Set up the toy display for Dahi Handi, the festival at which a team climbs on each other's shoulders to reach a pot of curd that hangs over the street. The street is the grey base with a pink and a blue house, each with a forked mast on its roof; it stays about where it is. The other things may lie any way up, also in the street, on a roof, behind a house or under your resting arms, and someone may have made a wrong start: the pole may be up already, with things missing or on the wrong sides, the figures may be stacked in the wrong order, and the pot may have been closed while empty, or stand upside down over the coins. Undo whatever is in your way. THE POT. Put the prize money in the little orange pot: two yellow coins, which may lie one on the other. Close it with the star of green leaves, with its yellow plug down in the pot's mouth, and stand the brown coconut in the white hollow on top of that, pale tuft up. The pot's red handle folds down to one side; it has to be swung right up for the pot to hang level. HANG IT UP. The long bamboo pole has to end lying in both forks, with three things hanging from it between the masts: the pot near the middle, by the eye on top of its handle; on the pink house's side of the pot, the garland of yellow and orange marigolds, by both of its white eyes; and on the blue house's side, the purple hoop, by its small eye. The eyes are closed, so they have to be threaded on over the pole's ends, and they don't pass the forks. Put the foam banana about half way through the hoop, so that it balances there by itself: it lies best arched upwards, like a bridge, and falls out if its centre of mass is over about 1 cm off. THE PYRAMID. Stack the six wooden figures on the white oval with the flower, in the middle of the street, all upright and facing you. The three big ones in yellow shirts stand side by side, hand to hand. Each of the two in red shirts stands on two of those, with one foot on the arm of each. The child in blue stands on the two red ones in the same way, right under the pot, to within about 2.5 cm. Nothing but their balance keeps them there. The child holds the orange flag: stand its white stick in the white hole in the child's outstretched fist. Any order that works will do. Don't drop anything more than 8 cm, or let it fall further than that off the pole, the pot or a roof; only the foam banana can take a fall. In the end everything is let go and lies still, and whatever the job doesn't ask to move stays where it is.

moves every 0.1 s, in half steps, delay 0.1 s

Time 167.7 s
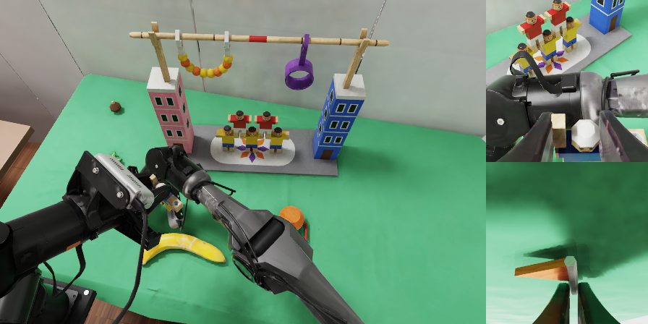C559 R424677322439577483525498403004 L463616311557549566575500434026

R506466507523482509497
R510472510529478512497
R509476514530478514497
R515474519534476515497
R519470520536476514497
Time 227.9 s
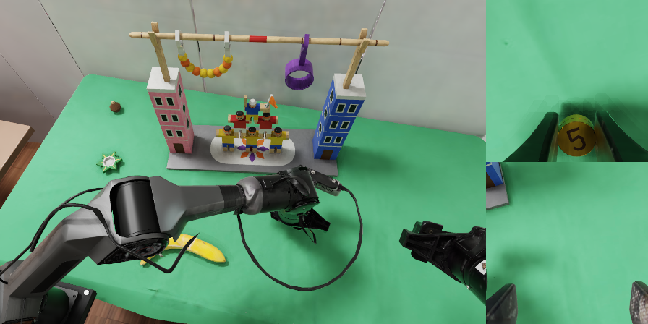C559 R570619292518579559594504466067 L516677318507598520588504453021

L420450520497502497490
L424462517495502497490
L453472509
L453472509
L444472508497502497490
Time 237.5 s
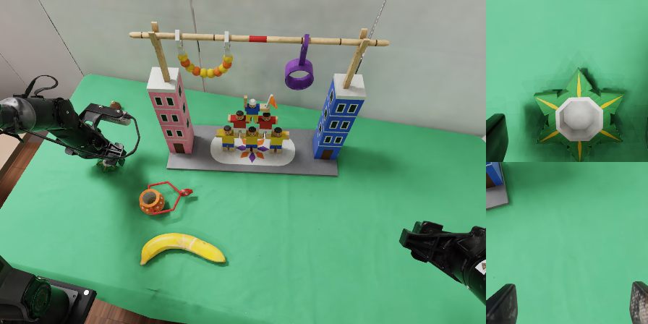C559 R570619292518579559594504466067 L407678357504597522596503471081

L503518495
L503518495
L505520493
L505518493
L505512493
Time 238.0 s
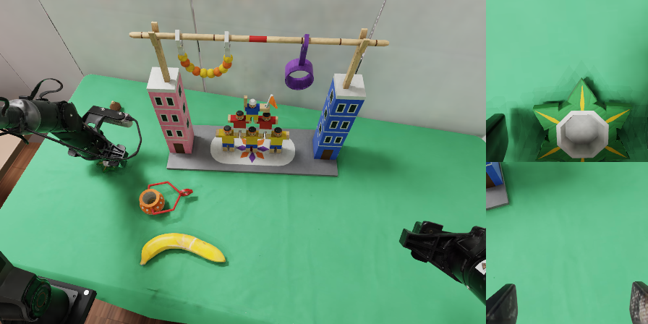C559 R570619292518579559594504466067 L407681358504597523596503472081

L504508491
L504506491
L504506491
L504506491
L504504491
L503502495498502498460
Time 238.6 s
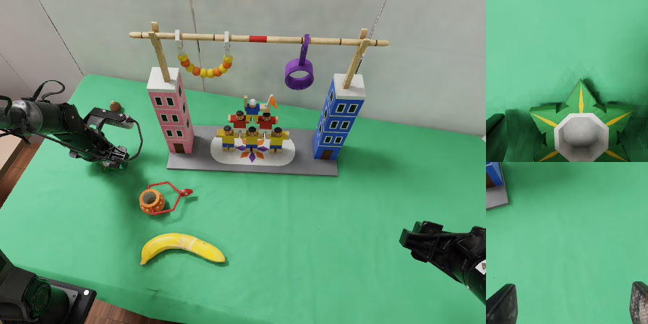C559 R570619292518579559594504466067 L407682357504598522596503471081

L502502498498500500460
L500500500500500500460
L500500500500500500460
L500500500500500500460
L498500500500500500460
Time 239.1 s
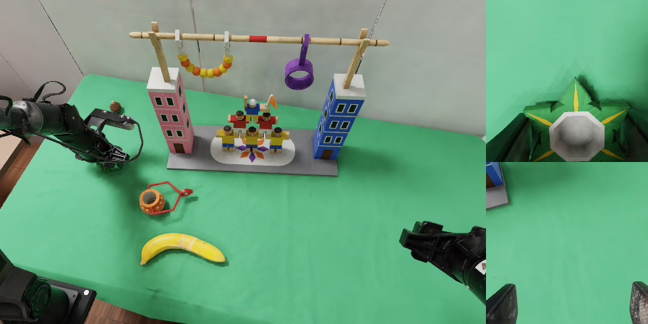C559 R570619292518579559594504466067 L408682357504598522596503471052

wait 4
L500474500
L500450500
L522430481500504502490
L543420464501506504490
L558436450501508504490
L563454441498508502490
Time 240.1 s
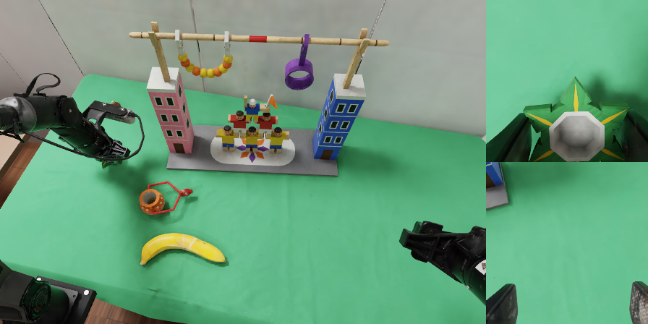C559 R570619292518579559594504466067 L414671353504597523595503468052

L562466439496508501490
L540478458
L540478458
L546478451498504502490
L559474442498506500490
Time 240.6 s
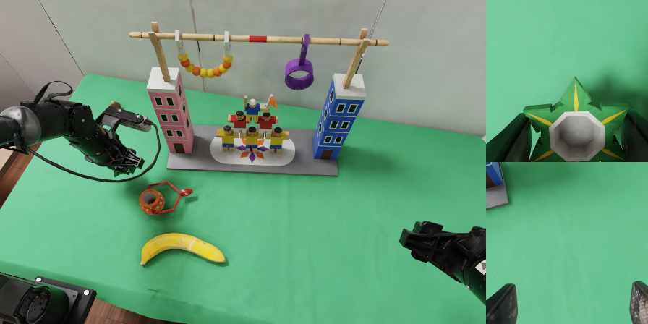C559 R570619292518579559594504466067 L425666344505597522593503464052

L539480456
L537484455500506500490
L538484450500506500490
L542484448500506500490
L535492453500506502490
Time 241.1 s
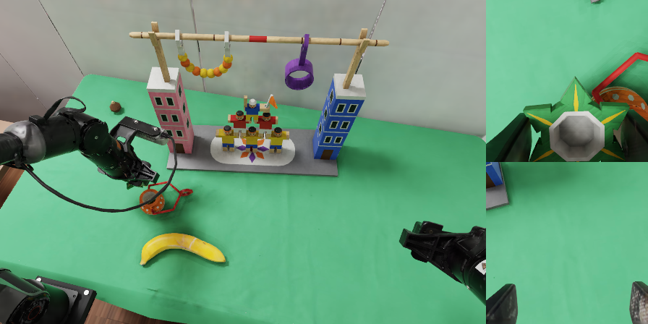C559 R570619292518579559594504466067 L435663334507598521592502460052

L526500461500506502490
L518504469500506502490
L515504476
L511500487
L507502496
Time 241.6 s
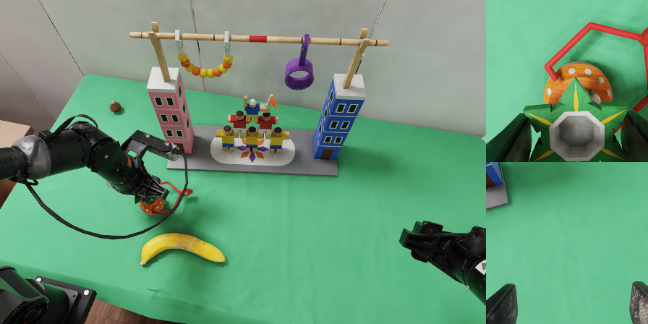C559 R570619292518579559594504466067 L439665327506598519590502457052

L503506503
L501510504
L501514504
L501516504
L500512502
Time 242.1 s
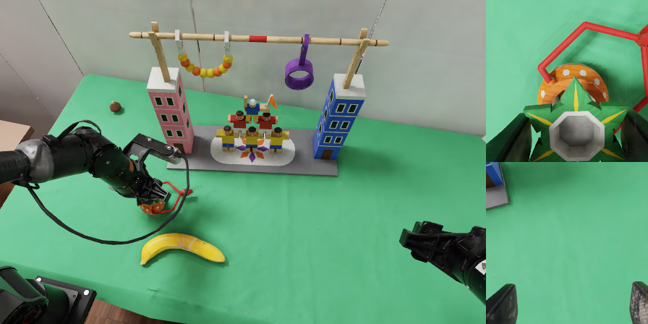C559 R570619292518579559594504466067 L439667327507598520590502457052

L500506502
hold
hold
hold
L500506502
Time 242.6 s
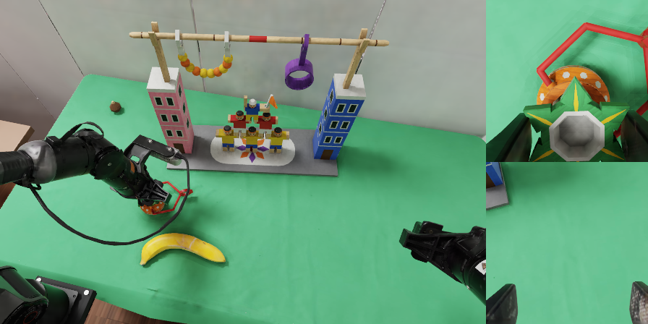C559 R570619292518579559594504466067 L440668328507598520590502457052

L499510504
L499514504502502500490
L499516504
L499514504
L499514504
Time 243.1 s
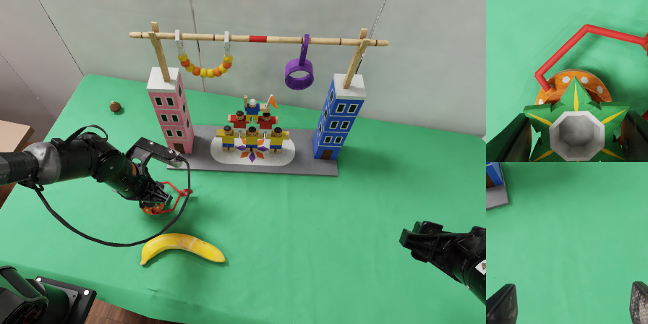C559 R570619292518579559594504466067 L440670328507598521590503456052

L498512502
L498512502
L498508502
L498504502
L498504502
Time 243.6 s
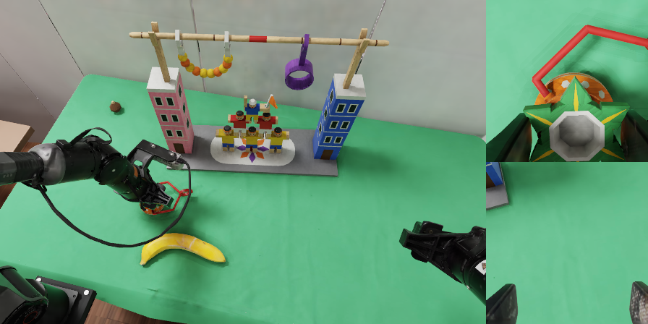C559 R570619292518579559594504466067 L440672328507597521590503456052

L498504502
L500500500
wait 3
L500500500500500500518
L500500500500500500518
L500500500500500500514
hold
hold
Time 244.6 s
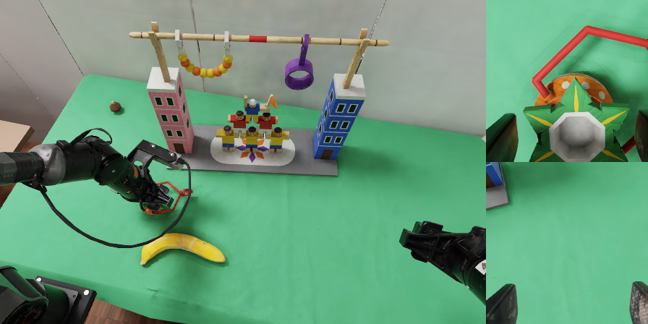C559 R570619292518579559594504466067 L440672328508597521590503456069

hold
L499482496
L497464495
L496450491
L496442491
L476452513498496500500
L457462536496494499500
L454472543495492497500
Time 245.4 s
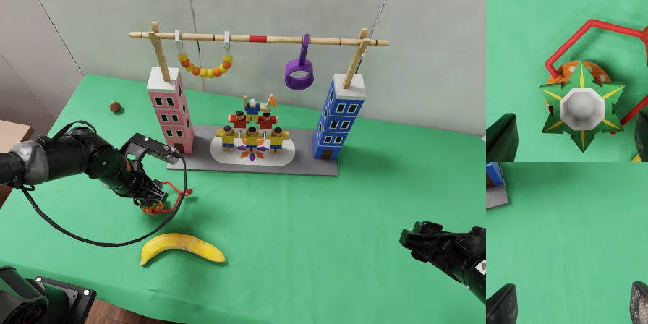C559 R570619292518579559594504466067 L436664329506598521591504458069

L451480548497494497495
L448488553498494498495
L445494557498494500500
L447496563498494500500
L449498567
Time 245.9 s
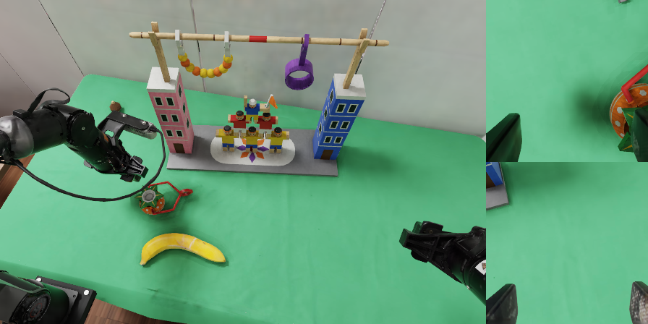C559 R570619292518579559594504466067 L425662341505598521593503463064

L452498568496496499500
L457500571496496499494
L461500572498496498494
L463500574
L468500577498496498500
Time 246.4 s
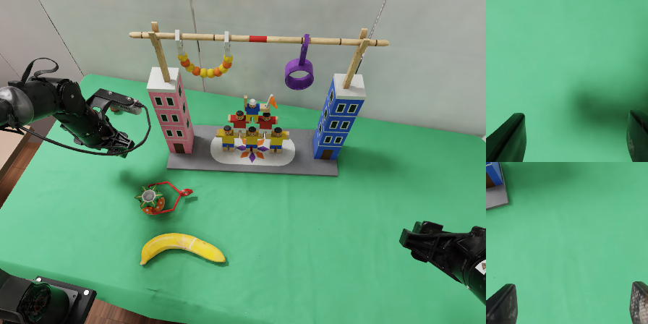C559 R570619292518579559594504466067 L415663357504598521594503466059

L470500578
L474500577
L476502577498498498500
L479502579498498498500
L479502579500496498500
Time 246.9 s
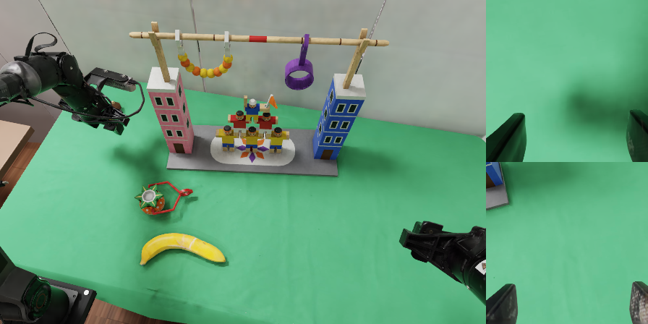C559 R570619292518579559594504466067 L410665375503598521595504468059

L479504579
L478504577
L481502570499498496500
L486500548
L488498540
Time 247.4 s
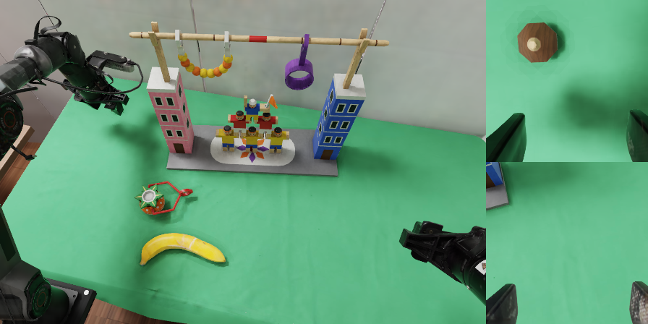C559 R570619292518579559594504466067 L405668390503598521595504470059

L491498535
L493496532500498498500
L494496526
L494496520
L493494516
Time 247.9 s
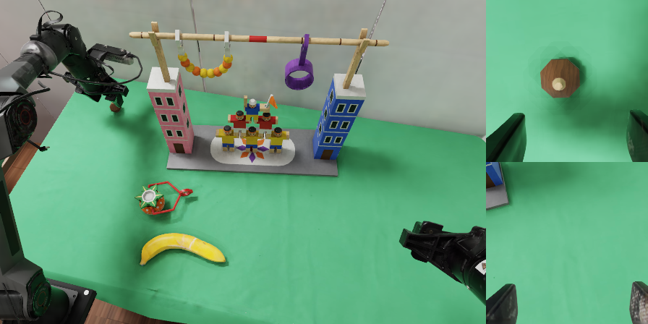C559 R570619292518579559594504466067 L404669397503598521595504470059

L493494516
L493494516502500498500
L493494514
L494492510
L497490507
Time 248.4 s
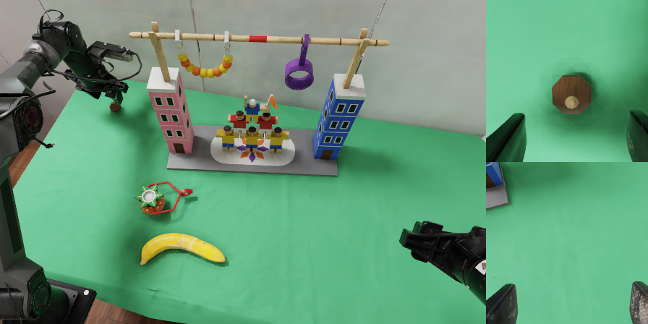C559 R570619292518579559594504466067 L402670401503598522596504471059

L500490502
L500490500
L502492498
L502490498
L500492500
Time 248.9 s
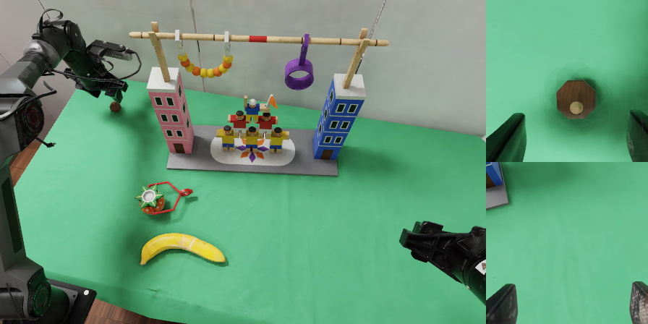C559 R570619292518579559594504466067 L402670401503598522596504471059

L500492500
L500494500
hold
hold
hold
